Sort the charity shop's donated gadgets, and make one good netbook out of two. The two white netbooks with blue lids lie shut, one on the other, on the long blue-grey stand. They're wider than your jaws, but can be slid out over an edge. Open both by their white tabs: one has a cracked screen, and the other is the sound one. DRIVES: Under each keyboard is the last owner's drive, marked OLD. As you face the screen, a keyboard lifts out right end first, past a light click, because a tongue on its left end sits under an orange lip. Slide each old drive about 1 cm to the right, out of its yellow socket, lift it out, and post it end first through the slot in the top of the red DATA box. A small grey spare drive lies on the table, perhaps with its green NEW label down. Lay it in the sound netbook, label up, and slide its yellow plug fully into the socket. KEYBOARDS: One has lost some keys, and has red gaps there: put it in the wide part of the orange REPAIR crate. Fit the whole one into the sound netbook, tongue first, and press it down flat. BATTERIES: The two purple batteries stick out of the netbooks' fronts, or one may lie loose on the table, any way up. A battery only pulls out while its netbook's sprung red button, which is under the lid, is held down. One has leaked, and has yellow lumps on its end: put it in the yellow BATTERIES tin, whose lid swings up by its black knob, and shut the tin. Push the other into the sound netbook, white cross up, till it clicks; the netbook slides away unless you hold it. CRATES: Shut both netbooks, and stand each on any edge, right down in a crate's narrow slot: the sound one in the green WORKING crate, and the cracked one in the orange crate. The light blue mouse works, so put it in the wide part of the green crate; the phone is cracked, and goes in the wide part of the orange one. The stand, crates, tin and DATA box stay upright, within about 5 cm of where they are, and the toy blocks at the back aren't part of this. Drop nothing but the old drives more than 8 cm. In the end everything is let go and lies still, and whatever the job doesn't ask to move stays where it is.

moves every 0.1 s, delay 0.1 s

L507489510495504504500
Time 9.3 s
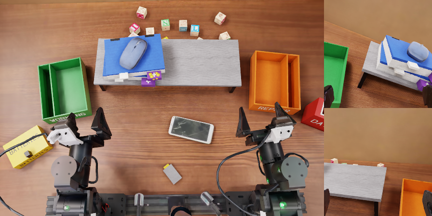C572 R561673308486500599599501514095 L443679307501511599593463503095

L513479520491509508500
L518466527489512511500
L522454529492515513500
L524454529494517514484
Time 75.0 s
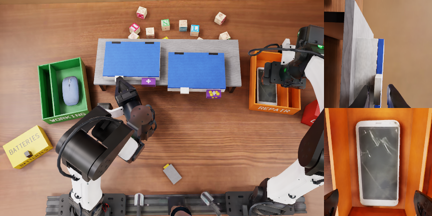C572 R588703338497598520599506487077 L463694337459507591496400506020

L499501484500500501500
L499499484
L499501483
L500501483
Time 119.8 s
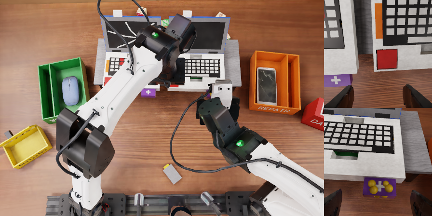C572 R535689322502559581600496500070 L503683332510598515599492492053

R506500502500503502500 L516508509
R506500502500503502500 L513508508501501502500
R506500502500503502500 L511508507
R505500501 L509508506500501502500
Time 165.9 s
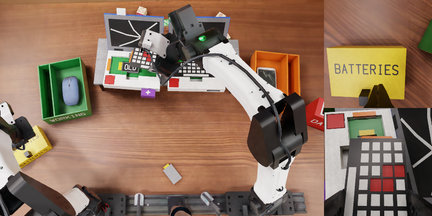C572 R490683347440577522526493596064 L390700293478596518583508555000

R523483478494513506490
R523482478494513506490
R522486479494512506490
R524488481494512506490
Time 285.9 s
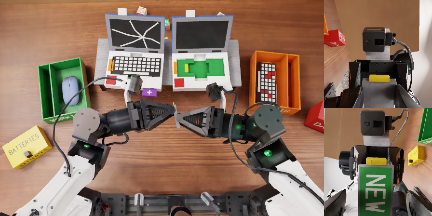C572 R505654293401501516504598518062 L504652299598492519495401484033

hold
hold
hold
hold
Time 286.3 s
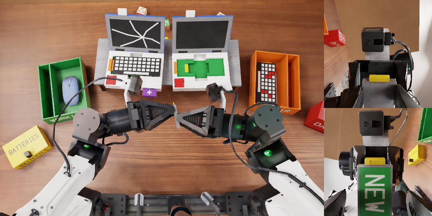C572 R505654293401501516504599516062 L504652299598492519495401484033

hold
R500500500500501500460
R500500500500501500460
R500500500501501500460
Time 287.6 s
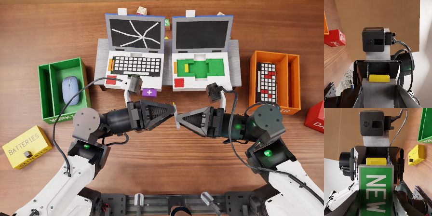C572 R505654294401501517504599515033 L504653299598492519496401484035

R500501500 L500499500500500500524
R500501497
R499502496
R499502496
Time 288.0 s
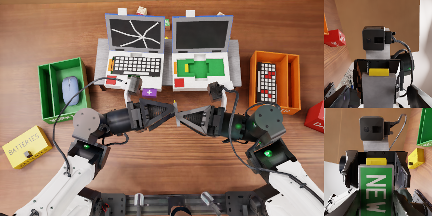C572 R505654295402501520504599516033 L504653298598492519495401484062

R499502496 L492501499
R500502497 L485501497
R500502497 L482503495
R500502497 L489506492498503500500
R500502498 L491509492497504500500
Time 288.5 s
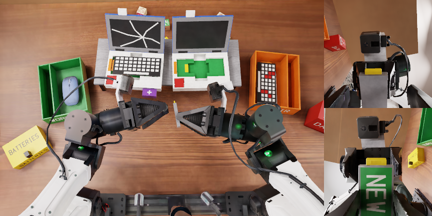C572 R505654294402501519504599516033 L499651299597491522495402481062

R500502499 L492509492496504501500
L491510493495503501500
L492508492496503501500
L493509492496503501500
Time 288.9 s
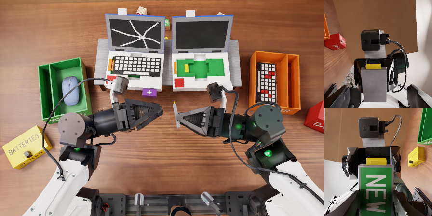C572 R505653294402501518504599516033 L496651299597491522495402481062

L493507493497503500500
L493508493497503500500
L496509495495503500500
L499510496494503501500
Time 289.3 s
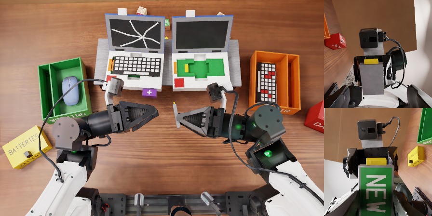C572 R505654294402501518504599516033 L493651298597490521495402479062

L500509497494502501500
L500508498495501501500
L500506498497501500500
L500505498
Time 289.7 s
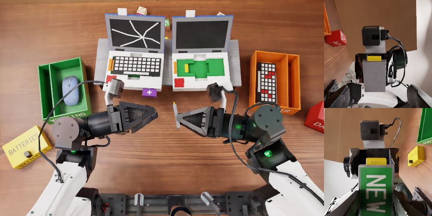C572 R505654294402501518504599516033 L493652297598491520495402482062

L500506499497501500500
L500506500497501500500
L500504500
L500502500
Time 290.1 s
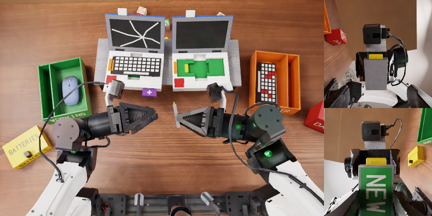C572 R505654294402501518504599515033 L493653297598491519495402483062

hold
hold
hold
R503504508506497495490 L498505508505503505500
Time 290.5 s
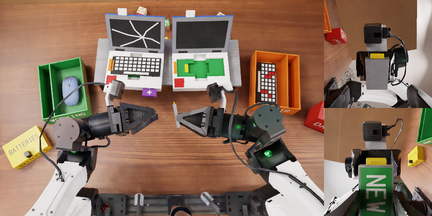C572 R505654294402501518504599515033 L493653297598492519495401484062

R506509515512494491490 L496509515511507510500
R507506520520491488490 L494507520519510513500
R507497522528488488490 L494498518531513513500
R507491521534486489490 L494494516540516513500
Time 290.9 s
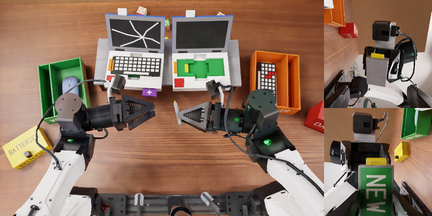C572 R507663298402515513516598512033 L491661302599504514504400497062

R508490522538485490490 L494492518548518512500
R508492523539485490490 L493494521550519513500
R507492524541484490490 L492496525553521515500
R507494528541484490490 L490498529555523516510
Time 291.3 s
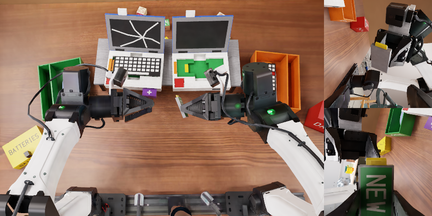C572 R509666304404529503529591530033 L490664306599512505513402488062

R508497531541485490490 L488501534557525518510
R510501534539486489490 L487506537557527520505
R511503534537487487490 L486511538556528521500
R511504534535487486490 L486515536553528520500
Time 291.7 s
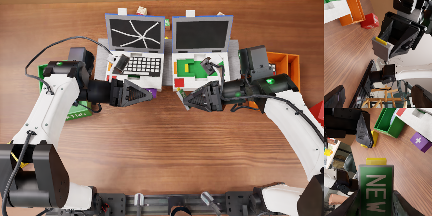C572 R512669311409541498533576556033 L488664313597524495521409464071

R511505533533487486490 L487518532548526519500
R512507533531487485490 L488517525539522517500
R513508533530488485490 L490515523531518517500
R513508533529488485490 L491515522525517517500
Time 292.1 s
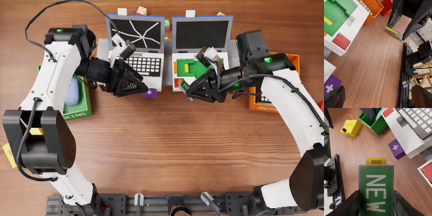C572 R514673319416554499534554577033 L484669323588545489523437426072

R514508533527488484490 L492515523522516517500
R514509533525488484490 L492515524521516516500
R515510534525489484490 L494515523520516516500
R514510532524489484490 L494514521520516517500
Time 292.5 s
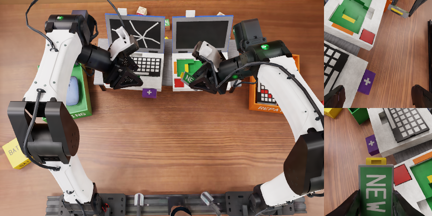C572 R517677328425567504530529591033 L480674332578562489521459411072

R514509531524489483490 L495513521520516517500
R513507532524489483490 L495512521520516517500
R512506532524489483490 L494513523520515517500
R511506531523489484490 L494512522518514516500
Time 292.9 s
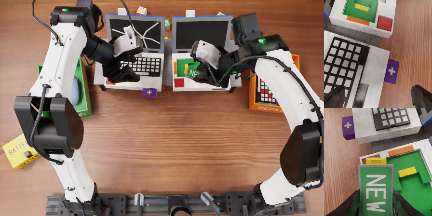C572 R522682335437577511524506597033 L478679338566575492513479403072

R510505528520490486490 L495511520516513514500
R507503524517491488490 L497509518514512512500
R503499518513493492490 L499505512510509509500
R501497516511494493490 L501503511508508507500
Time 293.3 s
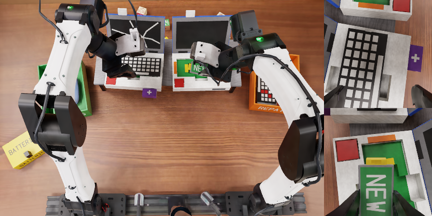C572 R525686342446582520516487598033 L475683343555584498505494400072

R500497515510494494490 L502501511508508506500
R500498515510494494490 L502502512508508506500
R499497516510494494490 L503502511508508506500
R499497515510495494490 L503502511508507506500
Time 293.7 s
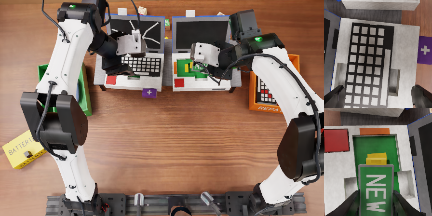C572 R527688345451584524511479597033 L474684345549587500501500400072

R499497515509495495490 L503502511508507506500
R498496512507496496490 L504501509506506504500
R497496508505496497490 L504500506504505503500
R497495508504497498490 L505499504503504501500
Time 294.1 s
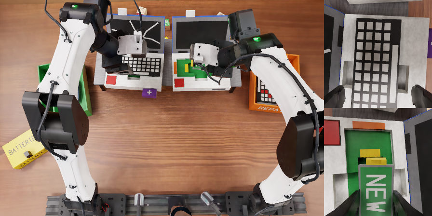C572 R528689347454585527507473596033 L473685347545589503497505400072

R496494507504497499490 L506498504503504501500
R495493507504498500490 L506497504503504501500
R495493507504498500490 L506497504503503501500
R496493506503498500490 L506498503502503500500
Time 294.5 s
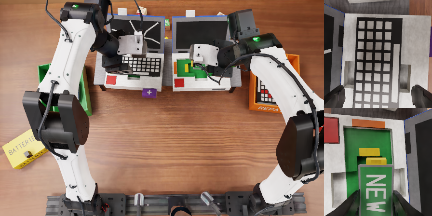C572 R528688347454585527505472596033 L474685348545589503495506400072

R498495504 L503499502
R499498502
hold
hold
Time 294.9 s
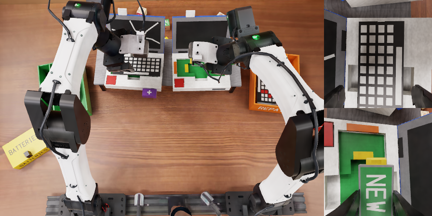C572 R527687349454584529504469595033 L475685349545589504493508401072

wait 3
R499506499498500500490
R499511499497499500490
R499514498496499500490
R499510498
R499507498
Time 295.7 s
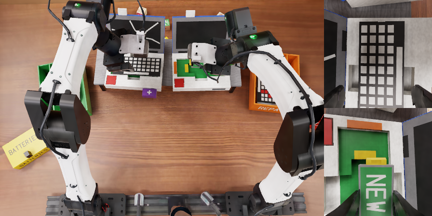C572 R527690349454585526503472596033 L475685349545589504493508401072

R499507498498499501490
R499510498497499500490
R498512498496499500490
R498510498497499501490
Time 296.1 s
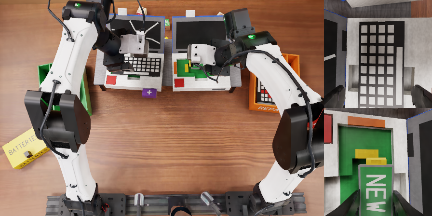C572 R527693349455586525502474596033 L475685349545589504493508401072

R498505498
R498501498
R499501498
R499501498
R499501498
R498501498
R499501498
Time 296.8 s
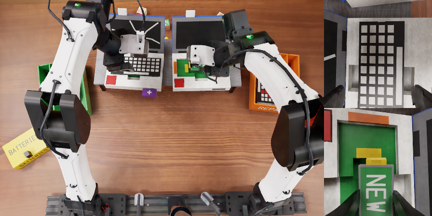C572 R527694349455586523502475597033 L475685349545589504493508401072

R499501498
R500501498
R500502498
R501502499
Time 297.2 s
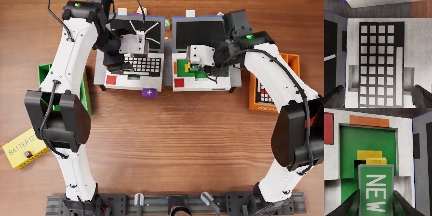C572 R526694349454586523502475597033 L475685349545589504493508401072

R501502499
R501502499
R501502499
R501502499
R501502499
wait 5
R503500499
R504500497501501499490
R505499496
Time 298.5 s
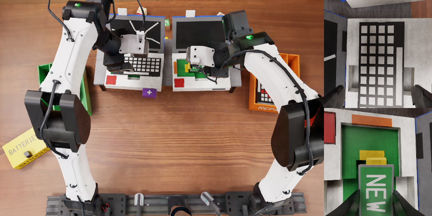C572 R526695348454586522502476597033 L475685349545589504493508401072

R506496496503501499490
R505492497503501499490
R505492497
R505495498497501494490
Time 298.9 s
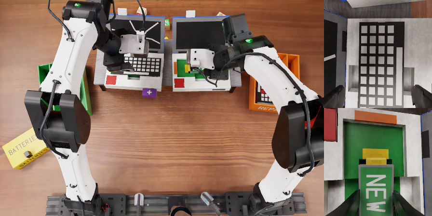C572 R526696347454586522502475597033 L475685349545589504493508401072

R504498499493500490490
R503499504490500488490
R500502510490500489490
R497501511489499491490
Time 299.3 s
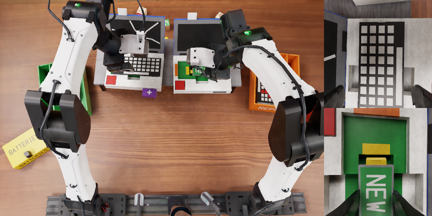C572 R528697345460591512501488599033 L475685349545589504493508401072

R497500511488499492490
R497498512493499495490
R498497511500499497490
R499497508503499498490
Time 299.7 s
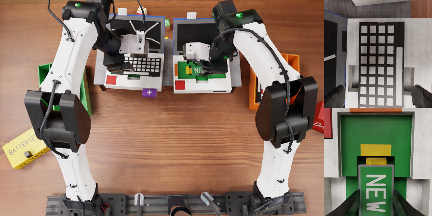C572 R528698346466594497500503600033 L475685349545589504493508401072

R499497506502499498490
R499498506502499498490
R499497506503500498490
R499498505502500498490
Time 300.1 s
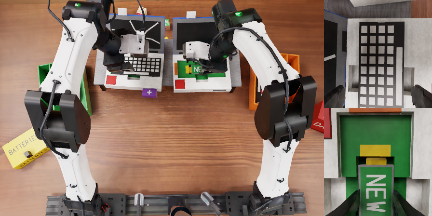C572 R527698347466594497499503600033 L475685349545589504493508401072

R500498504
R500497503
R500498501
hold
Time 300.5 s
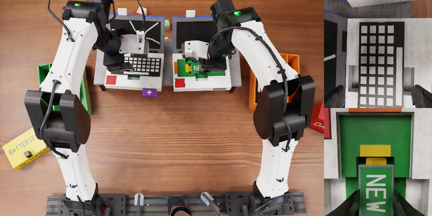C572 R527698348468595498499502600033 L475685349545589504493508401072

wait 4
R497499499
R494500500500500502490
R494500500
R492500499
R489500499500500503490
R490500499500500503490
